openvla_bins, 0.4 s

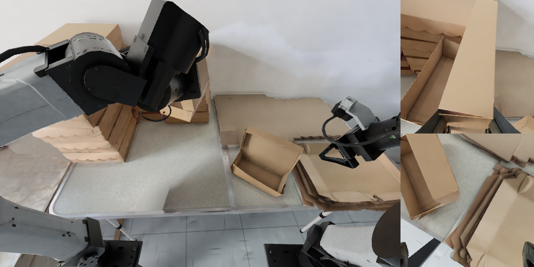R 351 36 454, -25 32 91, 84 -39 37, 94. L -43 -121 407, 12 -34 93, 98 -11 -16, 31. Camera 572, -3 -69 -72

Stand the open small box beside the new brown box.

128 128 128 128 128 128 244 140 162 142 137 105 157 72
